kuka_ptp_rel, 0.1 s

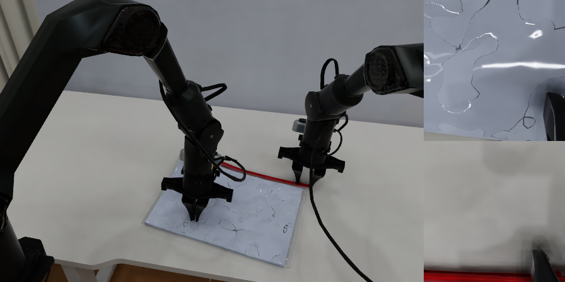R joints 22 150 -99 -1 37 30, 436 -127 13, 8 3 -100, -10 -99 -4, 23. L joints -36 137 -68 7 29 -43, 276 102 21, -8 6 -99, 0 -100 -6, 0. Camera -227 -35 635, 77 15 -62, 20 -98 0

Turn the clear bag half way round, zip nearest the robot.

R: PTP_REL {A1 -0.43, A2 -0.29, A3 0.87, A4 0.13, A5 -0.60, A6 -0.53}
R: GRIP(23.4)
L: PTP_REL {A1 -0.07, A2 0.03, A3 -0.11, A4 -0.02, A5 0.09, A6 -0.05}
